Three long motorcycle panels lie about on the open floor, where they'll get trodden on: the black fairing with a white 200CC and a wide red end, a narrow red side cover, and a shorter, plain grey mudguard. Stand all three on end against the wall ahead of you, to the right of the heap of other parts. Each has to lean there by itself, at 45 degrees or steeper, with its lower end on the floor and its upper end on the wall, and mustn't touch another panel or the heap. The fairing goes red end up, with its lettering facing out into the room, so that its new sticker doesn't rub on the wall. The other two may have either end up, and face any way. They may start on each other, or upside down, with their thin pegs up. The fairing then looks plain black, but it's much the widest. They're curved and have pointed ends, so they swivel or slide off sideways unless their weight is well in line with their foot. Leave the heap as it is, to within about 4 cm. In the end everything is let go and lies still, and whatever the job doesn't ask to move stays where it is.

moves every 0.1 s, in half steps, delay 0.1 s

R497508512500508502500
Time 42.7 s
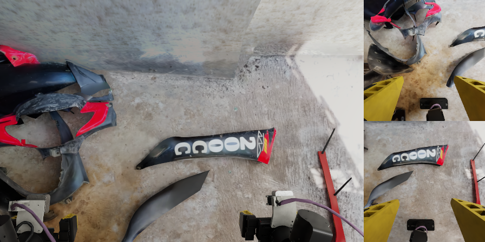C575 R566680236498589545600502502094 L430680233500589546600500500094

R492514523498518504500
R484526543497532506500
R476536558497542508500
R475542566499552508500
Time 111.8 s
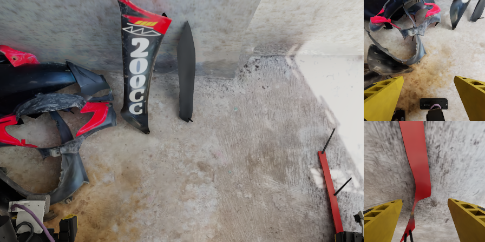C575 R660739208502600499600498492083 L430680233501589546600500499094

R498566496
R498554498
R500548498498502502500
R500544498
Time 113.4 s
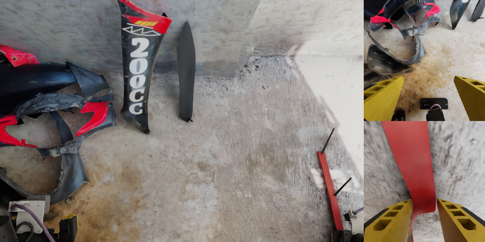C575 R659751207500600498600500492034 L430680233501589546600500499094

R494522497500502504466
R492520497500500504485
R482534498499500512490
R478538498499500512492
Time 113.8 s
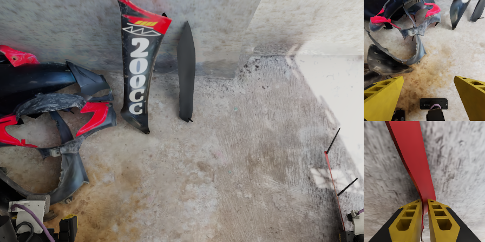C575 R661749207504600498600495491009 L430680233501589546600500499094

R478538498499500512492
R476538498499500514492
R476538498499500514492
R476538498499500514492
R476538498499500514492
R478538498499500514492
R476538498499500514492
R476538498499500514492
R476538498499500514492
R476538498499500514492
R476538498499500514492
R476538498499500514492
R476538498499500514492
R476538498499500514492
R476538498499500514492
R500500500500500500492
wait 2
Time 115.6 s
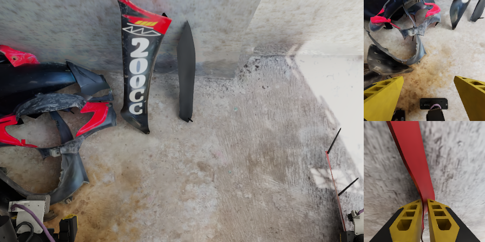C575 R663748207507600498599492492005 L430680233501589546600500499094

R486508499499500506500
R484510498499500508500
R484510498499500508500
R474500518504502504496
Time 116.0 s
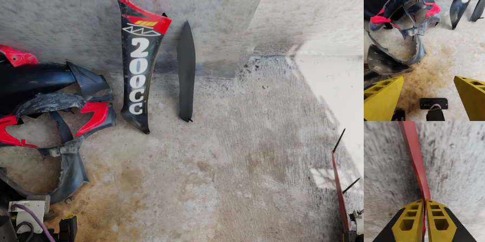C575 R663748207508600498599492492004 L430680233501589546600500499094

R464492539508502503497
R454480558514506501497
R442468581518506502497
R434458600524506500497
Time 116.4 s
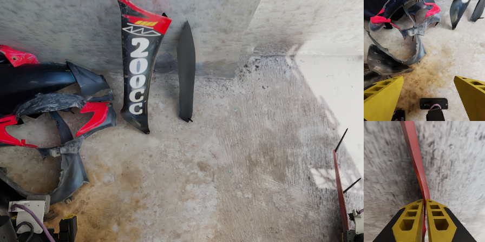C575 R662748209510599498599490489004 L430680233501589546600500499094

R435448610528506499497
R443438611533508493497
R455428608535510489497
R466418603538512484497
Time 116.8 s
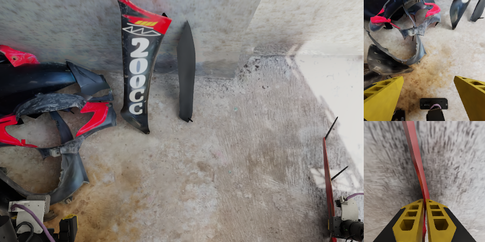C575 R649747221505600502599495487003 L430680233501589546600500499094

R474410602538512478497
R478406598541514476497
R478404600541514476497
R478404602541514476497
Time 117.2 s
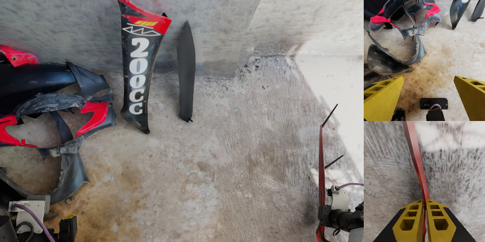C575 R640743231506599511598496482003 L430680233501589546600500499094

R476406602541514476497
R472406602543514476497
R472404602545514476497
R474402600545514474497
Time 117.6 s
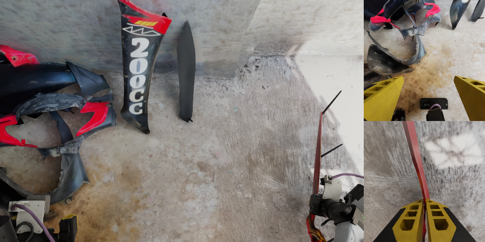C575 R631738242510598519597494477003 L430680233501589546600500499094

R472400602547514474497
R470398602547514474497
R470396600547514474497
R472394598549514473497
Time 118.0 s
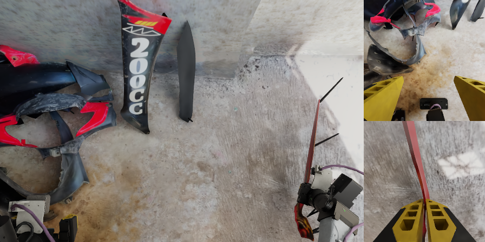C575 R620733253515594529596493472003 L430680233501589546600500499094

R473394596549514473497
R473392596549514473497
R470388600551514473497
R470384600553514473497
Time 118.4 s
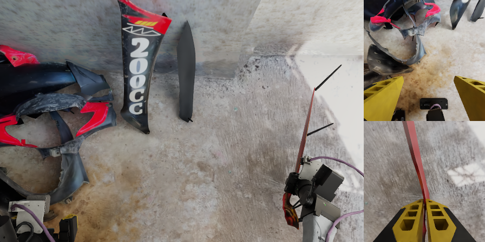C575 R612730261520591537595492469003 L430680233501589546600500499094

R468382597555514475497
R468380597555514475497
R468378597557514475497
R466376597557514475497
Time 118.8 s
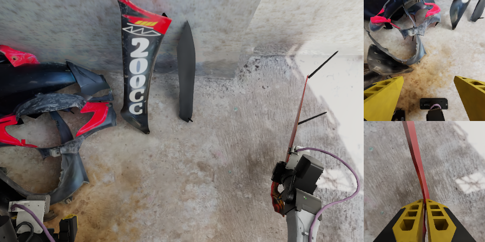C575 R602726271525586545594490467003 L430680233501589546600500499094

R464372597559514476497
R484380577552512479497
R482378579554512479497
R480376582556514481497
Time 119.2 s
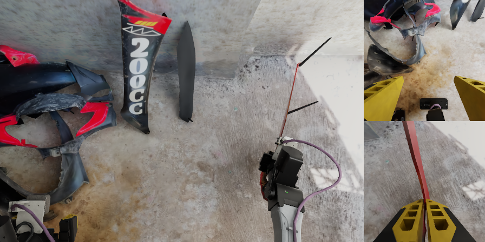C575 R593723280530580553593489465003 L430680233501589546600500499094

R465374593558512480497
R472380582554510483497
R474382586554510485497
R475382590554514485497
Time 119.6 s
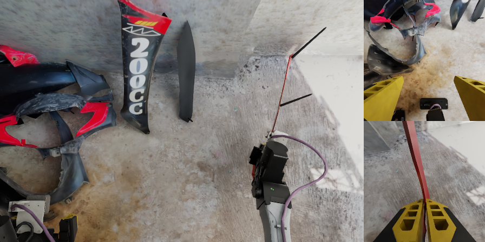C575 R585719286534573560592487463003 L430680233501589546600500499094

R464380599558514484497
R470384585554510487497
R466382583554510487497
R470378585555514489497
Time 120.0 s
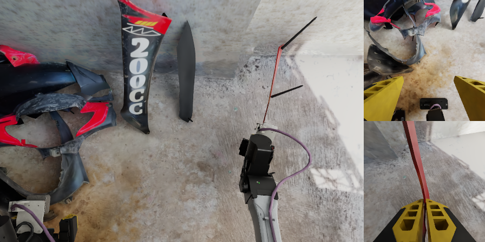C575 R578717293537567564592486462003 L430680233501589546600500499094

R458378596559514490497
R462384581555510491497
R458388576555510493497
R460386577555512493497
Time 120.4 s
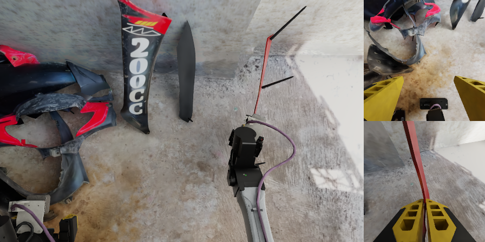C575 R571716301540561569591485461003 L430680233501589546600500499094

R449388587557512494497
R435394592557510496497
R433398588555508497497
R441408585552508499497
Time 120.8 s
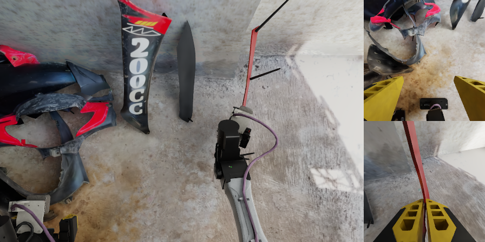C575 R562715310541554573590485460003 L430680233501589546600500499094

R452412578550508501497
R461416571546508502497
R462414563542504500497
R465412553538502500497
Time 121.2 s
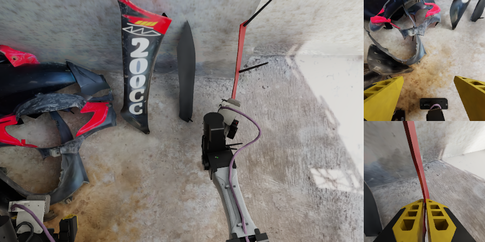C575 R555719319543548576589488457003 L430680233501589546600500499094

R469414547536500500497
R472416543534498497497
R474420544532498497497
R474422542530498497497
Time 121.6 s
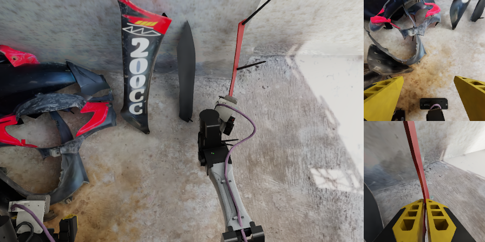C575 R553720322544546577589490456003 L430680233501589546600500499094

R474424540528498497497
R474426538528496497497
R472428537526496497497
R474428536526496497497
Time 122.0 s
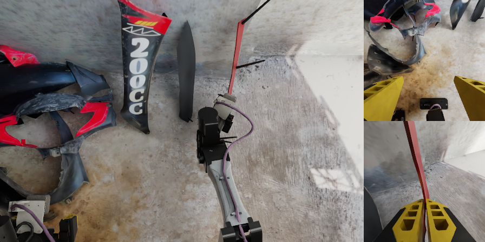C575 R553721324544545577589490455003 L430680233501589546600500499094

R475426532524496496497
R475424526524494496497
R476424524522494496497
R476424524522494496497
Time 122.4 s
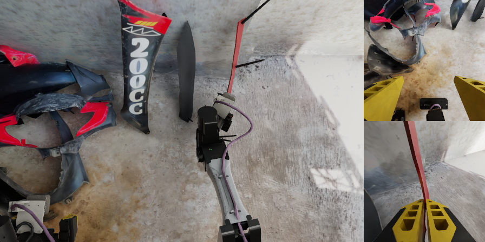C575 R553721325545544578589491454003 L430680233501589546600500499094

R476424524522494496497
R478428522522496498497
R488440519522498502497
R503458512518504504497
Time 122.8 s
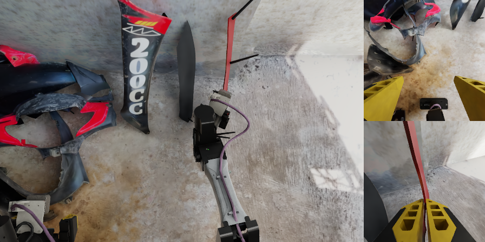C575 R549716327542541581590489458003 L430680233501589546600500499094

R511472507514506505497
R514478503510506505497
R514484501508506505497
R510490499506504503497
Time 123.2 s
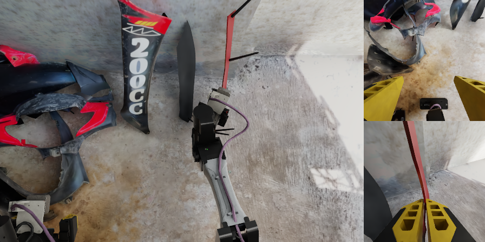C575 R548713328542537583591492458003 L430680233501589546600500499094

R506492499
R506494497
R506498497
R504500496
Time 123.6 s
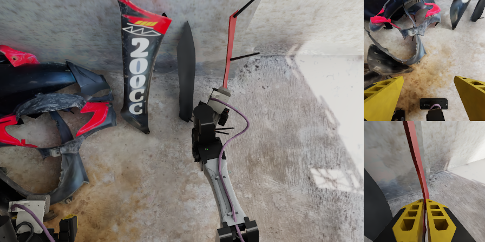C575 R548712328542535584590494457003 L430680233501589546600500499094

R504500496
R502500496
hold
hold
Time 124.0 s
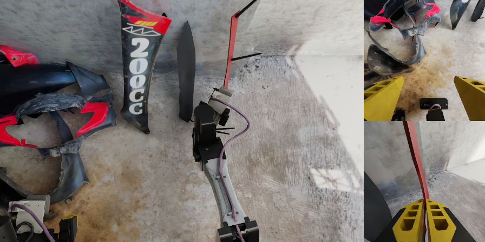C575 R548712328543535583590494457003 L430680233501589546600500499094

hold
hold
R500496498
R500492498
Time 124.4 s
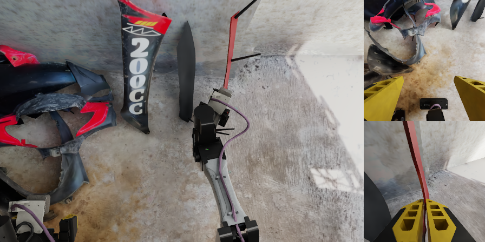C575 R548713328543536583590493457003 L430680233501589546600500499094

R500492500
R500492500
R498492500
R500494500
R500496500
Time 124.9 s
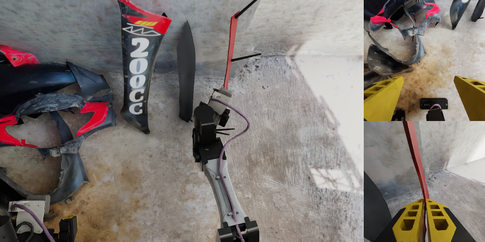C575 R548712328543535583590494457003 L430680233501589546600500499094

hold
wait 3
R499516510496506498497
R498528516497510494497
R498532518497510494497
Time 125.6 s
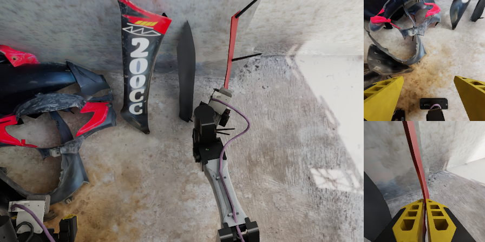C575 R549711328543535583590494456003 L430680233501589546600500499094

R500556520493510491497
R498580518487510491497
R496586520485510490497
R492578517485508492497
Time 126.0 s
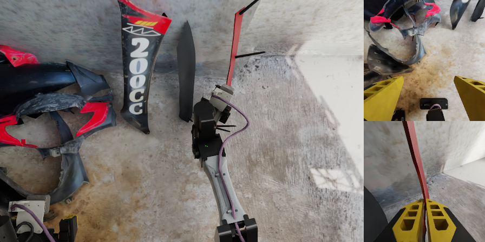C575 R551711331549532581586493450003 L430680233501589546600500499094

R491566513487506493497
R489562511489506493497
R487564511489506493497
R485570511487506493497
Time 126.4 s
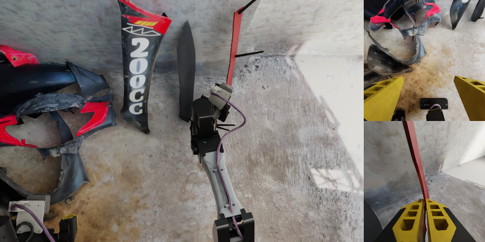C575 R552712333553531579584491447003 L430680233501589546600500499094

R483570508485502492497
R485568505484500494497
R486562503486500495497
R486556503488500495497
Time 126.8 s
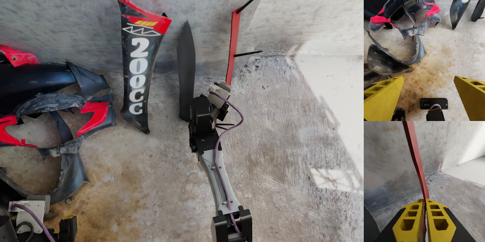C575 R551714333554531578584490446003 L430680233501589546600500499094

R486558503488500495497
R486558503488500495497
R486554503488498497497
R490536501490498497497
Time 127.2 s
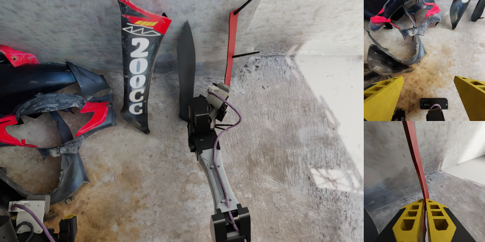C575 R551718333555532577583488446003 L430680233501589546600500499094

R496512500
hold
hold
hold
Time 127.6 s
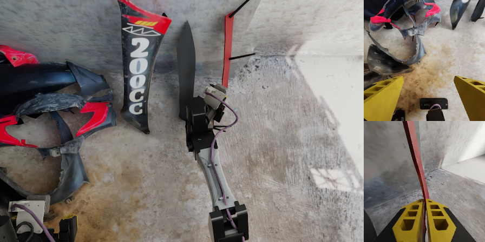C575 R550721333555534576583486446003 L430680233501589546600500499094

R498502502498498500540
R498502502498498500540
R498504502498498500527
R498512498
